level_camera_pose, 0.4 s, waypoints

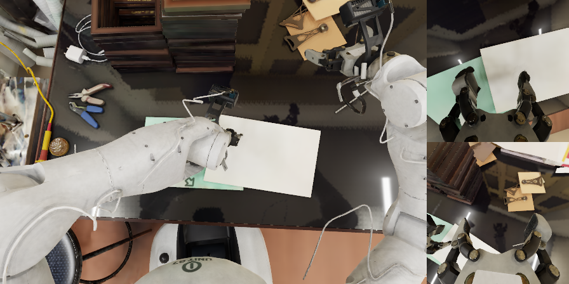R 265 545 334, -30 58 75, 93 2 36, 120. L 31 741 175, 23 92 33, 93 -11 -36, 85. Camera 775, 0 98 19, 100 0 0
R566636334470558575593502536120 L508685294523592533593489464085

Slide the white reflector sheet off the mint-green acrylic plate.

L510690293524592532592489463085
